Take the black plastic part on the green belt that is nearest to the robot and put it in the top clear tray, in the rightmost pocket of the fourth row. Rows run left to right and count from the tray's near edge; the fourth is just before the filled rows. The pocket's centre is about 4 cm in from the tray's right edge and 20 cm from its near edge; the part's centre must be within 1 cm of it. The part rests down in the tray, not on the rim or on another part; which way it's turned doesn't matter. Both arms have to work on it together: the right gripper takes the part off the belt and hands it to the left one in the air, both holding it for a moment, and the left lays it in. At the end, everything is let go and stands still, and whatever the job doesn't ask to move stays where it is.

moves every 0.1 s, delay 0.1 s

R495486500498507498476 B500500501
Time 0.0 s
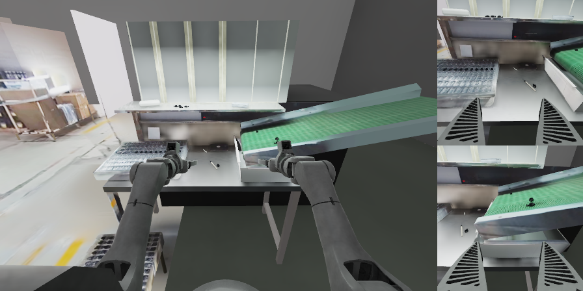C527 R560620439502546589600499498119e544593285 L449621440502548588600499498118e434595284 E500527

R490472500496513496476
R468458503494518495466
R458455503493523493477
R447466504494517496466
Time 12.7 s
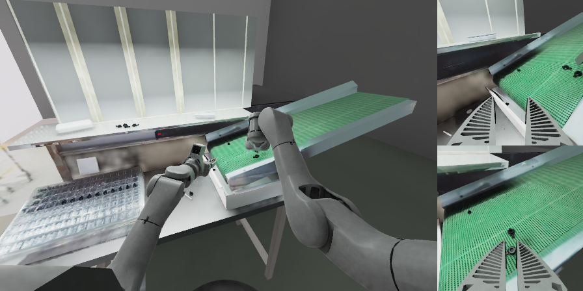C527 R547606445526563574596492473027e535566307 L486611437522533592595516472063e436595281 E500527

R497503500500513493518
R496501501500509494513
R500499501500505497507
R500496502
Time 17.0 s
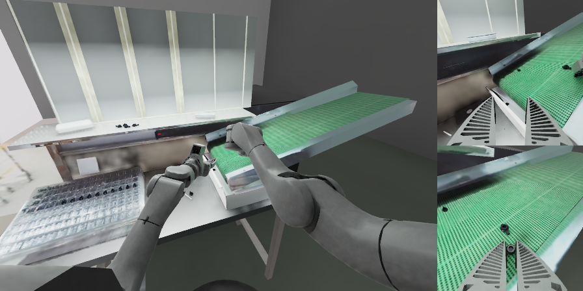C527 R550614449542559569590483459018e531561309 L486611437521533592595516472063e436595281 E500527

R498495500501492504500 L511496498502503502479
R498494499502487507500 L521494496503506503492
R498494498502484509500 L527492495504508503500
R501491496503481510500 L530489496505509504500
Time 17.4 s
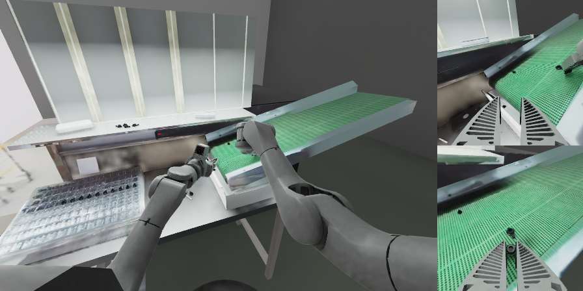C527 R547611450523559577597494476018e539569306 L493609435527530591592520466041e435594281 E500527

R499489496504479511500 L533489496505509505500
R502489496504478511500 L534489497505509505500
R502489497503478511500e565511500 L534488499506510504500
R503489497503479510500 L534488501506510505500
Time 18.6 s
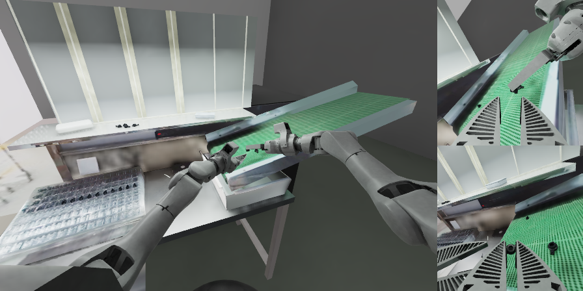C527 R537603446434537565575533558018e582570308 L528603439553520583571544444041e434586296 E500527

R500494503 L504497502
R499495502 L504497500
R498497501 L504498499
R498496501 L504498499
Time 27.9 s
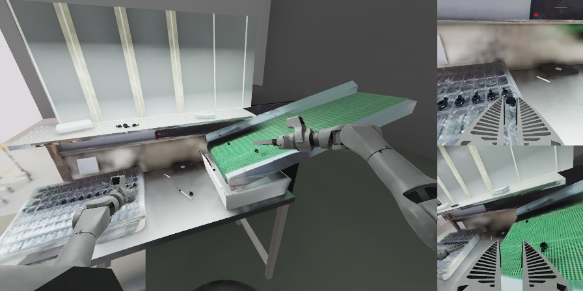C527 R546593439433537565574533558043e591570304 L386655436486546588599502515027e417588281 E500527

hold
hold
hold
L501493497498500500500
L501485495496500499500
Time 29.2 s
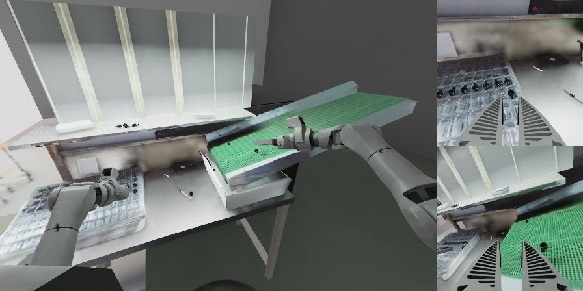C527 R546593439433537565574533558043e591570304 L389644418487562577599502515030e414591270 E500527

L501502498
L501501498
L502501498
L501501498
hold
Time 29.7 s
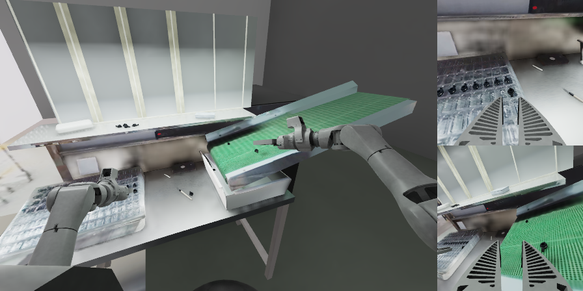C527 R546593439433537565574533558043e591570304 L389644417488562577599502515030e414591270 E500527

hold
hold
hold
hold
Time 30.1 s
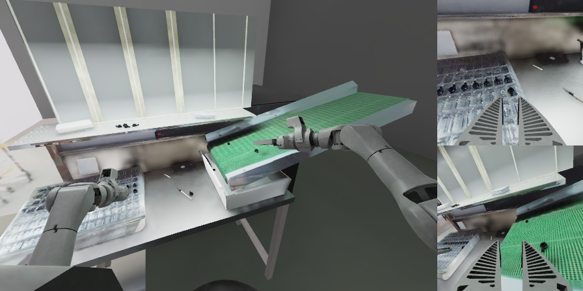C527 R546593439433537565574533558043e591570304 L389644417488563577599502515030e414591269 E500527

hold
hold
hold
hold
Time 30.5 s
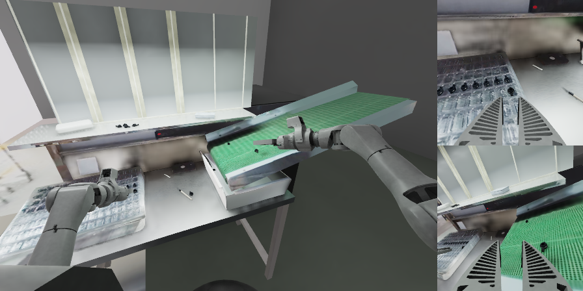C527 R546593439433537565574533558043e591570304 L389644417488563577599502515030e414591269 E500527

hold
hold
hold
hold
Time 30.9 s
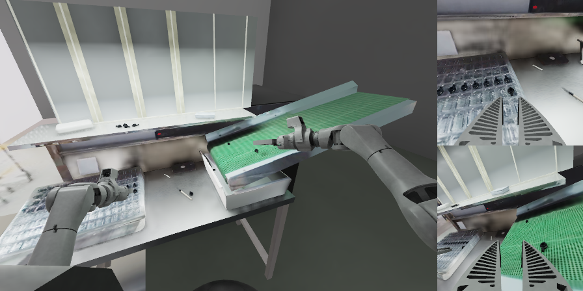C527 R546593439433537565574533558044e591570304 L389644417488563577599502515030e414591269 E500527

done
